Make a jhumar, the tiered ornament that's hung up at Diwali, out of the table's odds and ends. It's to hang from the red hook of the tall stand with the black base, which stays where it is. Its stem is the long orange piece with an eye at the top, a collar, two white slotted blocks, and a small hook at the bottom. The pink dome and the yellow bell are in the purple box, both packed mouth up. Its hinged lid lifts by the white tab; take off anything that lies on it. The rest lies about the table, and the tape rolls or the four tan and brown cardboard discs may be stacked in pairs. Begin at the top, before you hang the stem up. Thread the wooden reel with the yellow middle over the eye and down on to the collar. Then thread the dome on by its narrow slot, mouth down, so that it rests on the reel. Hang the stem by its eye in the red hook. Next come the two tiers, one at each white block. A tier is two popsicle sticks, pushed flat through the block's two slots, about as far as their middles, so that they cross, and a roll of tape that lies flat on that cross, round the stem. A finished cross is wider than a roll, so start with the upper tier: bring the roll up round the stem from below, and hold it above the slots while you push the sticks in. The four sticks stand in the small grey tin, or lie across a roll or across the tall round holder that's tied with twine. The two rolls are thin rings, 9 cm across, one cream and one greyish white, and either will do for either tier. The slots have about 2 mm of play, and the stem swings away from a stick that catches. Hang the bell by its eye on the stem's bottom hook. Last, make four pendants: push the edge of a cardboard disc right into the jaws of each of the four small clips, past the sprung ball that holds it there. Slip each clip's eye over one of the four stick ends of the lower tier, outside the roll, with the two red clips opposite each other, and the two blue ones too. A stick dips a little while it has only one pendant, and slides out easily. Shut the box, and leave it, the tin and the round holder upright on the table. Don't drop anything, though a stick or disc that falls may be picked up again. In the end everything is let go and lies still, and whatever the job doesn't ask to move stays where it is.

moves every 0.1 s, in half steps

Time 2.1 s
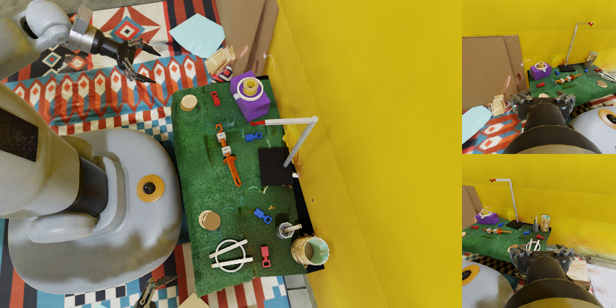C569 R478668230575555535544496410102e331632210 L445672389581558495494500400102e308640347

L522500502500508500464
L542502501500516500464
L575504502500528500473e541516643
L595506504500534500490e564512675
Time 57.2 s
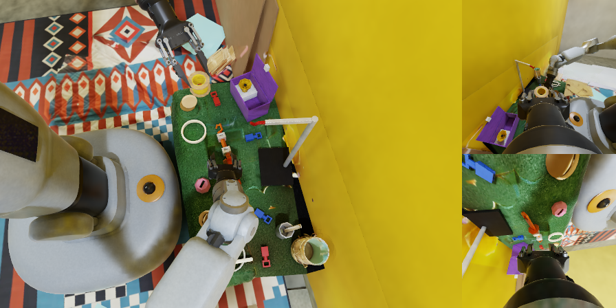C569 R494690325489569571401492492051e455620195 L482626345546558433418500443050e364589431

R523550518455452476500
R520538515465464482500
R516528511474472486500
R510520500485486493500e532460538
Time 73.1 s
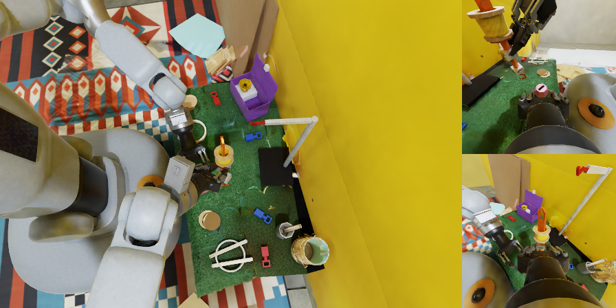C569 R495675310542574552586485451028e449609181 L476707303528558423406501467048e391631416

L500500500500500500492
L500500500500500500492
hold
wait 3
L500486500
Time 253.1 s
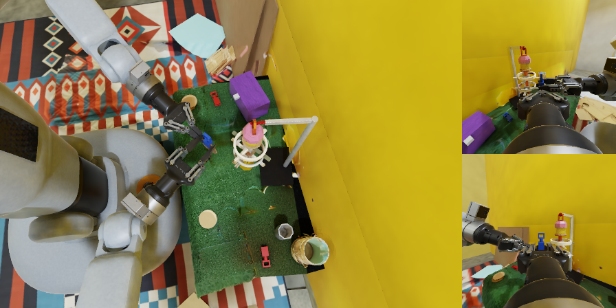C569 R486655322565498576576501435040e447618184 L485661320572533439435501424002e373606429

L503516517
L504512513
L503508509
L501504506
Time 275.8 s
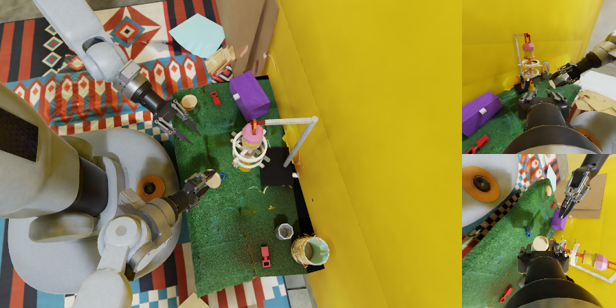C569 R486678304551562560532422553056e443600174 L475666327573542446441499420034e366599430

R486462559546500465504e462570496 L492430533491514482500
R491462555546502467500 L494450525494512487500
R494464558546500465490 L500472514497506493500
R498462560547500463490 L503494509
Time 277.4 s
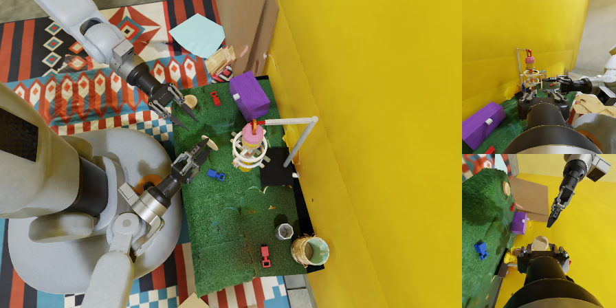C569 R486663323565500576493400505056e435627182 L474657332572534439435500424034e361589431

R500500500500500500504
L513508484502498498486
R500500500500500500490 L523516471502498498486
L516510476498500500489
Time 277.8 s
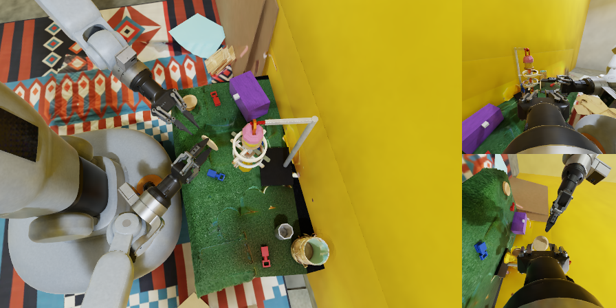C569 R486663323565500576493400505056e435627182 L477659328572534440436501424024e364594431

R500500500500500500504 L516510487
L521512485502498498500
R500500500500500500490 L516506489
L512506490
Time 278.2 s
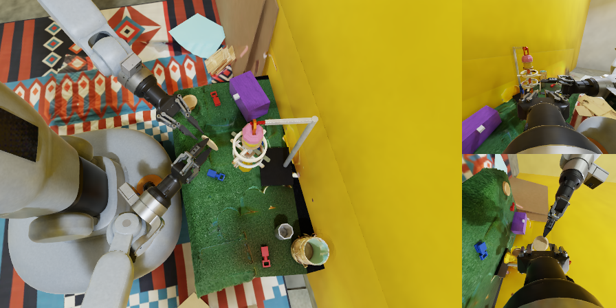C569 R486663323565500576493400505056e435627182 L480661325573534440436502423023e367600430

R500500500500500500504 L515508492
L514506490
R500500500500500500490 L509504497
L509504497
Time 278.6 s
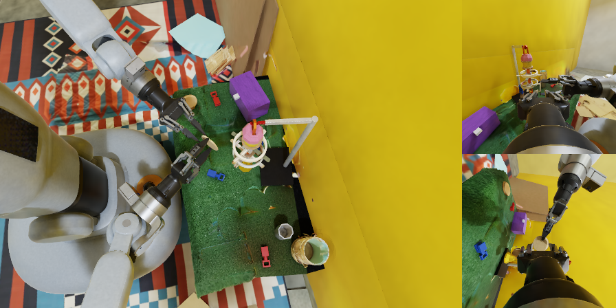C569 R486663323565500576493400505056e435627182 L482662323573534440436502423023e369603430

R500500500500500500504 L511504496
L511504494
R500500500500500500490 L511504496
L511504496
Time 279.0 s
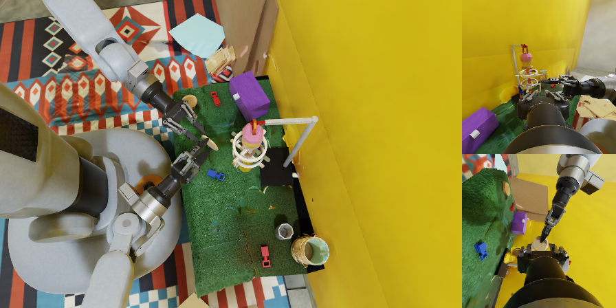C569 R486663323565500576493400505056e435627182 L484663322573534440436502423023e371605429

R500500500500500500504 L508502499
L504500501
R500500500500500500490
hold
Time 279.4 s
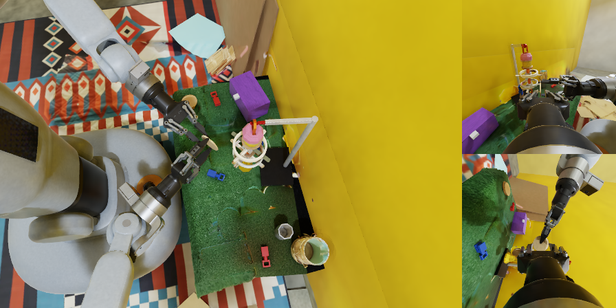C569 R486663323565500576493400505056e435627182 L484663322573534440436502423023e372606429

R500500500500500500504 L502500502500500500478
L502500502500500500478
R500500500500500500490 L502500502500500500487
hold
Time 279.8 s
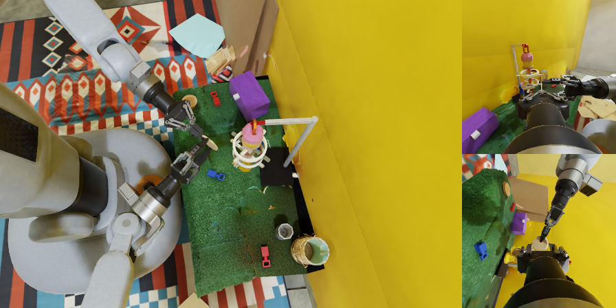C569 R485663323564500576493400505056e435627182 L485663322573534441436503423002e372606429

R500500500500500500504
hold
R502500500500500500490
hold
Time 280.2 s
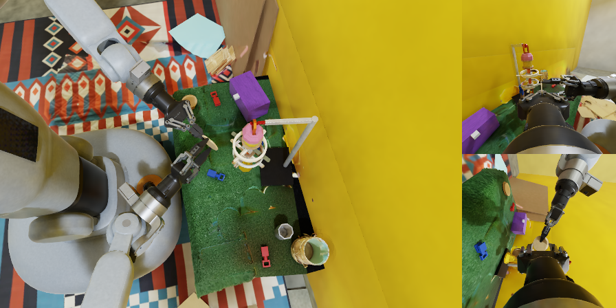C569 R485663323564500576493400505056e435627182 L485663322573534441436503423002e372606429

R500500500500500500504
hold
R500500500500500500515
R500500500500500500515
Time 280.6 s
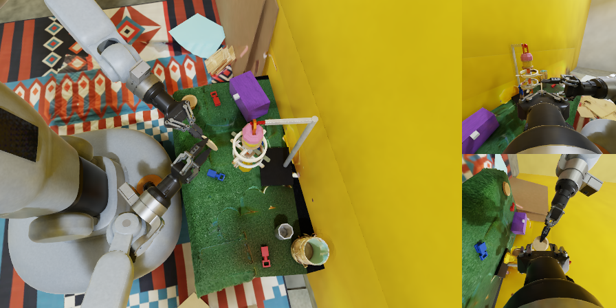C569 R486663323564500576493400505063e435627182 L484663322573534440436502423002e372606429

R500500500500500500512
hold
hold
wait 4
R491500490
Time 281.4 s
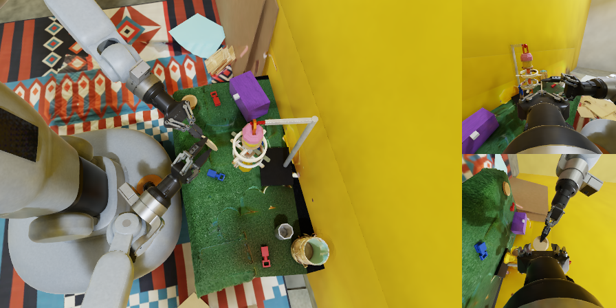C569 R486663322565500576493400505070e435627181 L484663322573534440436502423002e372606429

R485500481
R473508467491498505500
R464516460484498511500e457468454
R480528474468494523500e470460461 L481500543
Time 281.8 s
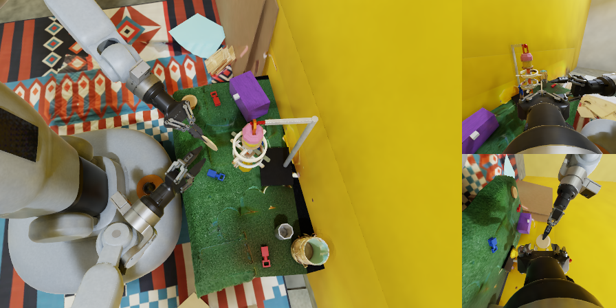C569 R481667316563513577500401516070e432622176 L484662323573534440436502423002e370603429

R497538491454494531500 L463500587
R512520500453492529500 L455506610
R511514506455490529500 L456508608
R515516505453490527500e550496529 L473510564
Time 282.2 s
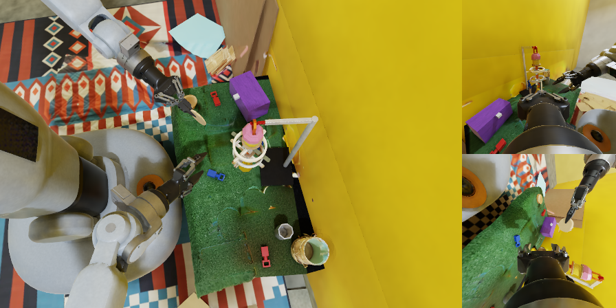C569 R481678314550555567522417552070e438615176 L476662343573534440436503423002e359587431

R515516509453490527500e563512549 L492510523
R517518507455492529500 L496502497
R523522508453492529500 L496500497
R527524507453490527500 L499500496
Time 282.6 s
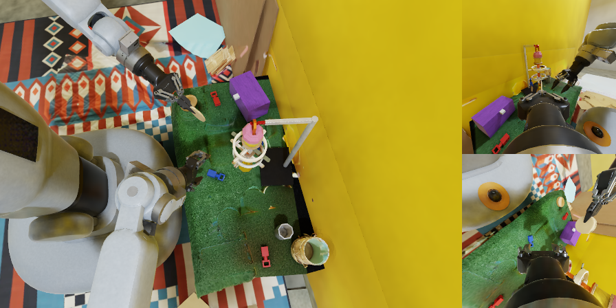C569 R481686313528586543534449579070e454617191 L476663344573534441436503423002e358586431

R527526507453490527500 L498500498
R526532502451492528500e585486624
R524534504448492530500
R520528501460496524500
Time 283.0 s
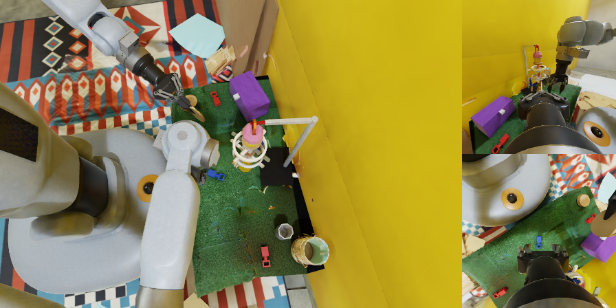C569 R484692313505599511535488593070e469614213 L475663344573534441436503423002e358586431

R520522501471498515500
R511514498485498508500e525466543
R506506501e515468517
R507500495
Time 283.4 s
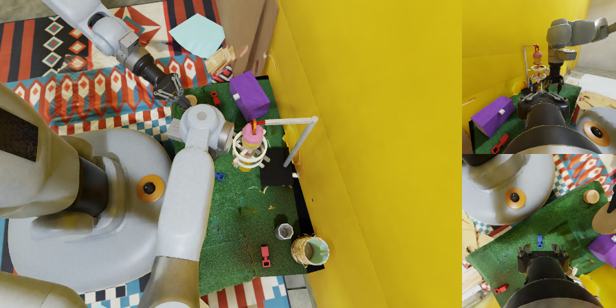C569 R485694313500600501535499594070e474610223 L475663344573534441436503423002e358586431

hold
hold
hold
R500526500500500500492
R498544500500500500492
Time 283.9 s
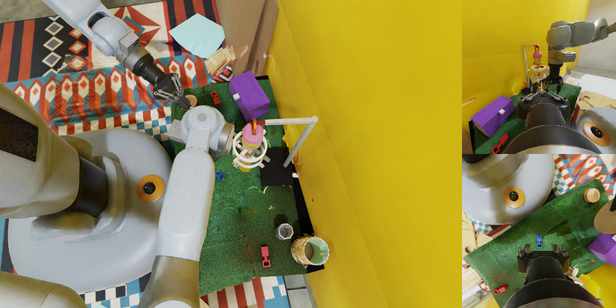C569 R486697313501600502535498594067e474610223 L475663344573534441436502423002e358586431

R495544495498500502484e507490509
R494536499498500502484e511476510
R505528497498500498484
R501526496498500500490
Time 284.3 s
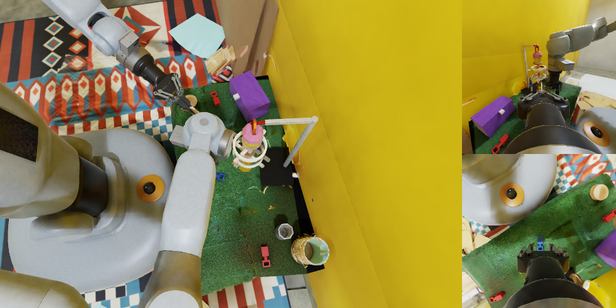C569 R485704313500600501535499594047e475608224 L475663344573534441436502423002e358586431

R496522497500500500494e507486507
R498518500e509478508
R503512494
R500512498
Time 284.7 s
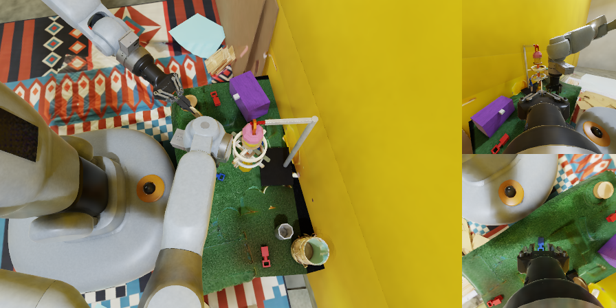C569 R485707313501600501535498594043e476606225 L475663344573534441436502423002e358586431

R498514500
R498514502e506488511
R498512500e508484513
R504504499
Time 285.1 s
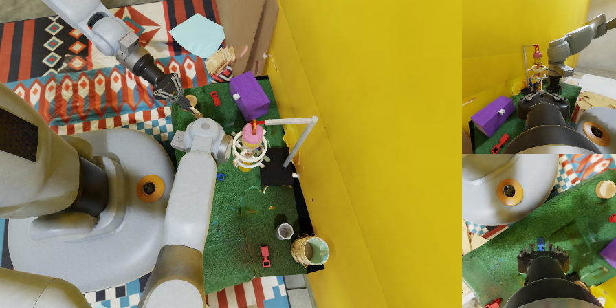C569 R485710313500600501535498594043e477605226 L475663344573534441436502423002e358586431

hold
hold
hold
hold
R498500500500500500466
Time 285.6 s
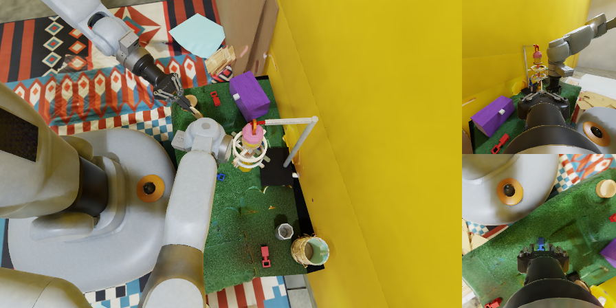C569 R485710313500600501535499594038e477604227 L475663344573534441436502423002e358586431

R498500500500500500466
R500500500500500500477
R500500500500500500490
R500500500500500500490
R498500500500500500491
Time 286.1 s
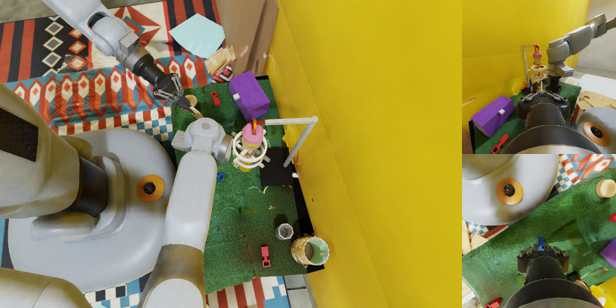C569 R485710313501600501535499594019e477604227 L475663344573534441436502423002e358586431

hold
hold
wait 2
R500488500
R500474500
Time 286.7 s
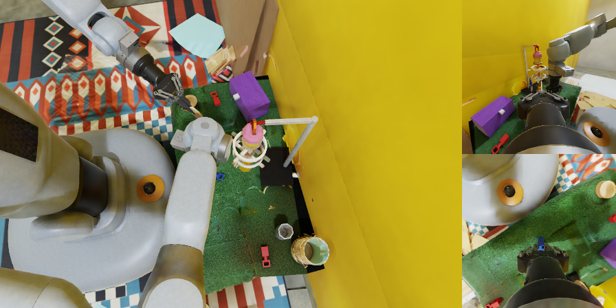C569 R485708313500600501535499594019e477603225 L475663344573534441436502423002e358586431

R503446494500498498490
R505428493505498493490
R509412471521490473490
R507406446532484457490e457440355
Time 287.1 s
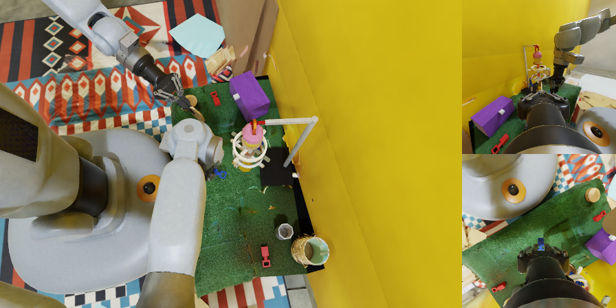C569 R487694309514598511530485594019e474597214 L475663344573534441436502423002e359587431

R494408440533482451490e437450345 L519500457
R486414449533480449490 L539498413498500502499
R480422464531480448490 L547486386496504499499
R480430472527482448490 L552486393
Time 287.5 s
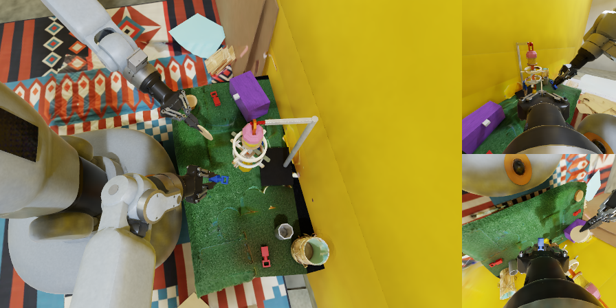C569 R489675301549579538504455589019e459590186 L482664328572536440436501423002e367599430

R478436488523482447490 L533488439
R479446490519482446490e427536439 L512490480
R477454502513480445490e440550458 L506498503
R479464505509484447490 L504498503
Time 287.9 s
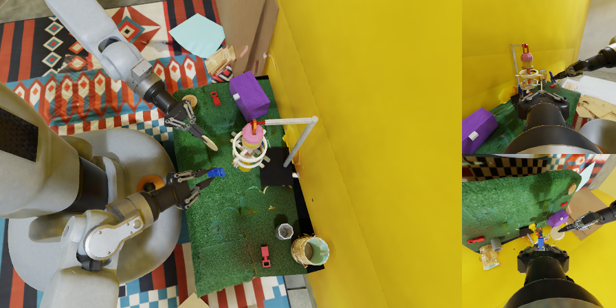C569 R489659302571544556468450580019e447595176 L485663322572535439435501424002e372605429

R478470521503480446490 L503498505
R484478526497480445490e484552501 L504498503
R487482542491478446490e488560508
R492488549487478447490
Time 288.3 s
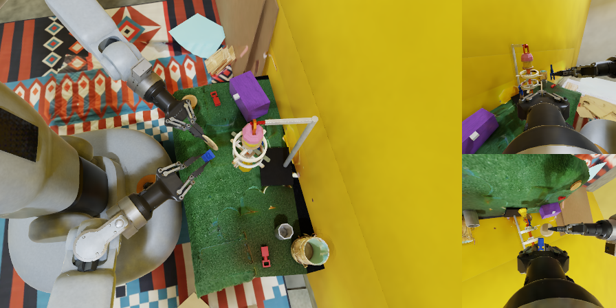C569 R485651310572514568437472573019e446604177 L485662322572535440435501424002e372605429

R495484566483476444490
R498486571481476444490
R509494554489486470490e512530524
R523502532495498491490e502526512
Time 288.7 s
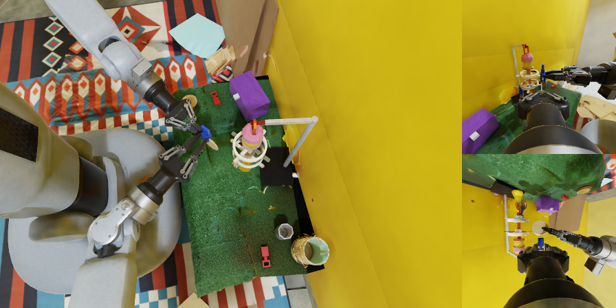C569 R485648323564500577423500564019e450610183 L485662322572535440435501424002e372605429

R516500513
R507500505
R504502499
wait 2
R499504494
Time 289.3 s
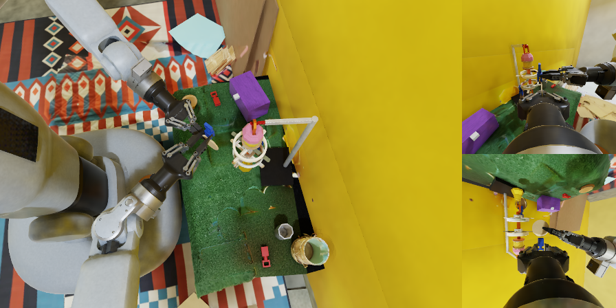C569 R486648324565500576424500565019e450612184 L485662322572535440435501424002e372605429

R496506487502500500490
R498512489
R499518496
R500518500e487518496
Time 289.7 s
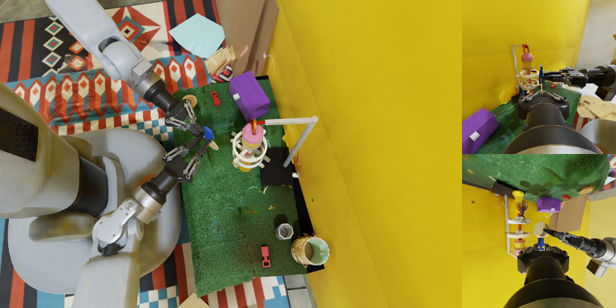C569 R486650322565499576424499565019e449612183 L485662322572535440435501424002e372605429

R500518500e484520497
R502520498
R502520498
R502520500
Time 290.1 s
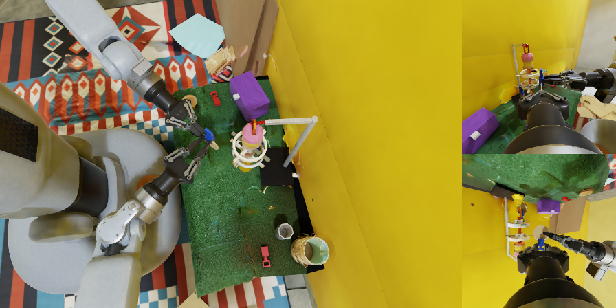C569 R486653322565499576424499565019e448615183 L485663323572535440436501424002e372605429

R500520500
R500518500e484518497
R498514500e483518495
R498512498
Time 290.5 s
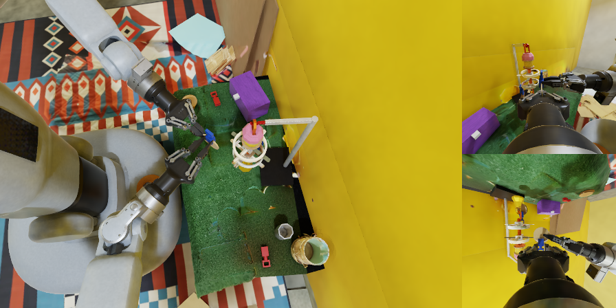C569 R486655323565498576424499565019e446618183 L485663323572535440436502423002e372605429

R498504498
R497498495
R497498495
Re491504494
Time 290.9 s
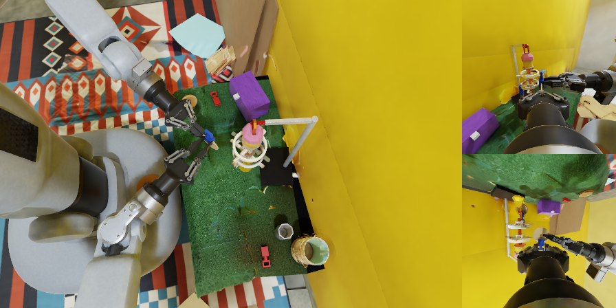C569 R486654322565499576424499565019e445617183 L485663323572535440435501424002e372605429

Re490506496
hold
hold
hold
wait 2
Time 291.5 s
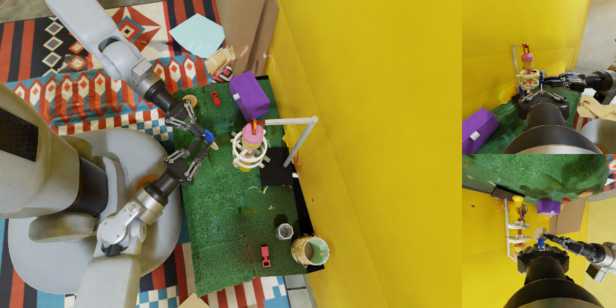C569 R486654322565499576424499565019e444618182 L485663322572535440435501424002e372605429

R500502500500500500522
R500502500500500500522
R500502500500500500517
R500500500500500498505
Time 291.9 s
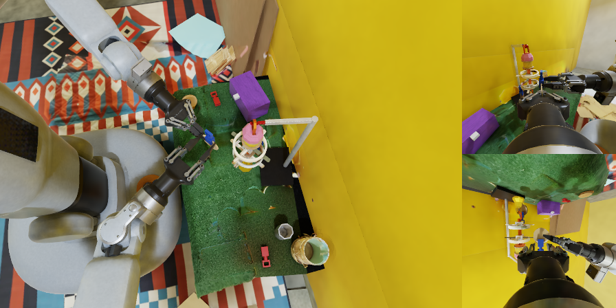C569 R486655322565499576424500565040e444618182 L485662322572535440435501424002e372605429

hold
hold
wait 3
R488500488
R478500474
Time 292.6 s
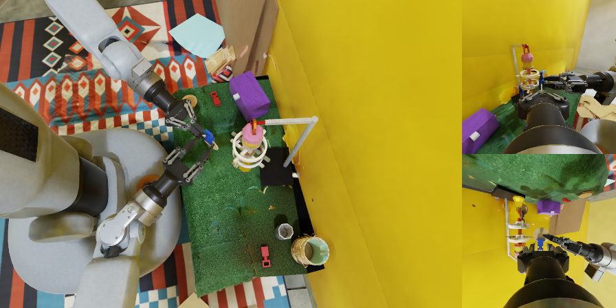C569 R485655321565498576424500565040e443618181 L485662322572535440435501424002e372605429

R471502465
R471502467
R483502481
R495502493e484502489
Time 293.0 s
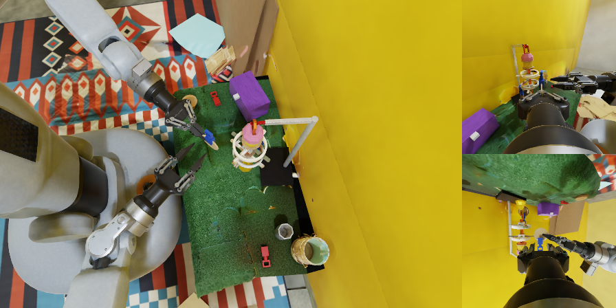C569 R480655316565499576424500565040e440616177 L485662322572535440435501424002e372605429

Re487504494
hold
hold
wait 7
R511510482493494503500 L490510486498490500499
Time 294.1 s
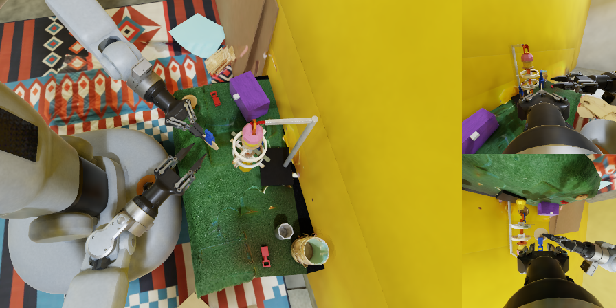C569 R480656315564500577423500564040e438614175 L486663323574534442437502422002e372607429

R522520465485488506500 L480520472498482500499
R545532435475484506500 L476546439496474501499
R556542418468480507500 L490564429498466502499
R573544403464480506500 L501574419495470505499
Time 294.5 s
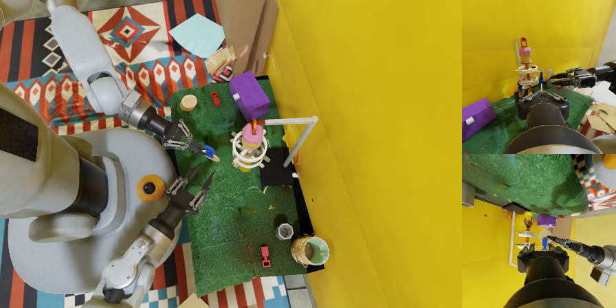C569 R486664303550519584414504550040e431600167 L485671313585533459456502410002e378625421

R573542405464480506500e451444467 L522576429495470505499
R577538405465480504500e465464480 L544572442497472504499e532628394
R577540405464480506500 L554568446499476504499e526610391
R577540405464480506500 L558548483500480502499
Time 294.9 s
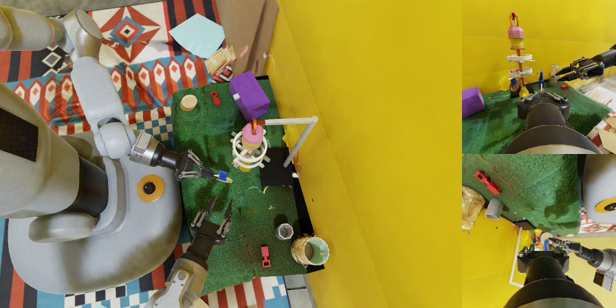C569 R497675285532545583405509531040e426592163 L494683301591534475473500404002e386649402

R578538408466480507500 L550532504500488502499
R576542407466480507500 L535518520502494502499
R578542410464480506500 L523504518
R576542409464478506500 L510502512
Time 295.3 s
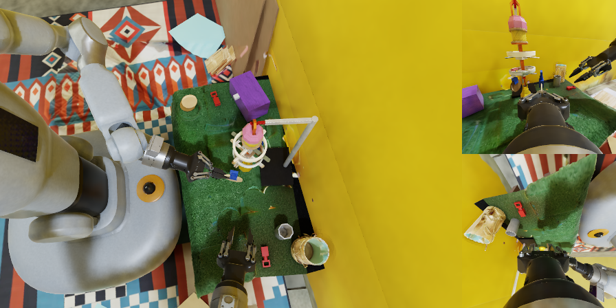C569 R509685266514567573401508512040e433592166 L501686303591535478477500403002e388651398

R575538413466478507500e561522537 L503504507
R576542411466480509500e566524543
R573544415466480509500
R558536431473484506500
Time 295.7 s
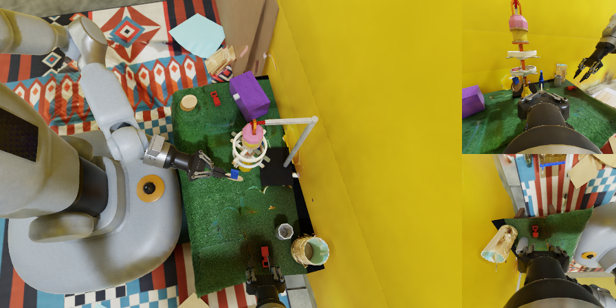C569 R521694249498583555400502493040e446595175 L501686304591535478477500403002e388651399

R547524449481488503500
R525514472489494502500
R512504492
hold
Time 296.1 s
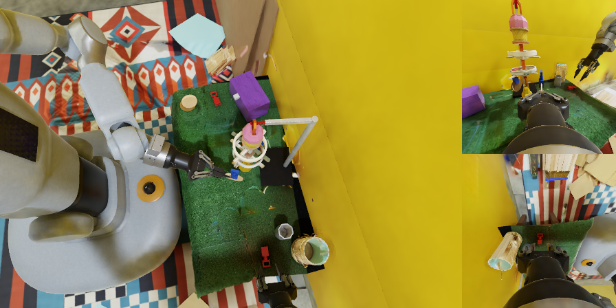C569 R525697244494587550401500489040e451596179 L501687304591535479477500403002e388651399

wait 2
L501498504500502498499
L503496507500506498499
L505498509
L507498507
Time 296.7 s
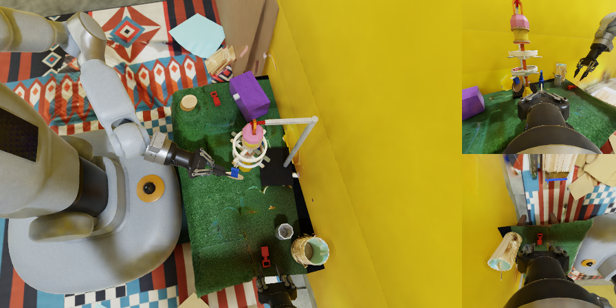C569 R525697244494587549401500489040e451596179 L501687305591534476474500403002e388649401

L501498504
L499498506
L495498507
L491496507
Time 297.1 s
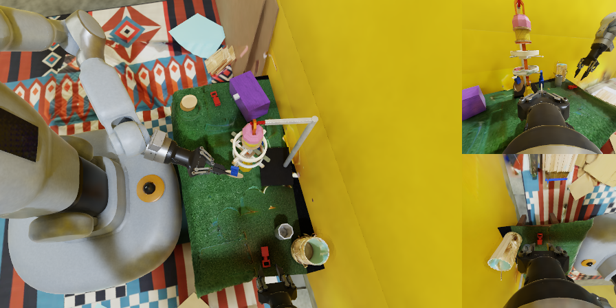C569 R525697244494587549401500489040e451596179 L501687307591534476475501403002e388648402

L493496505
L496496499
L500498500500508500499
L500498500500514500499
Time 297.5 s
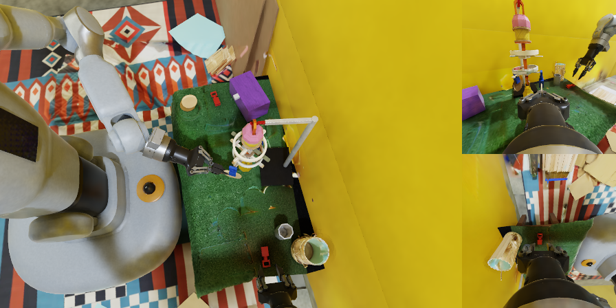C569 R525697244494587549401500489040e451596179 L500687307590535473471500404002e387646404

L503496507502516498499
L503496505500518498499
L505498507500518500499
L505500507502518500499
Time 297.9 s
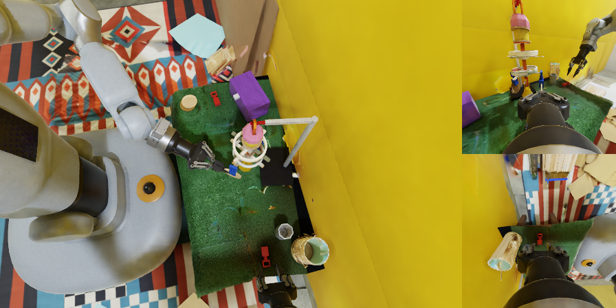C569 R525697244494587549401500489040e451596179 L500687307585534460458500409002e387640410

L505496507500518498499
L505498507500518498499e493480517
L505502509502518500499e495482515
L509500510502518500499
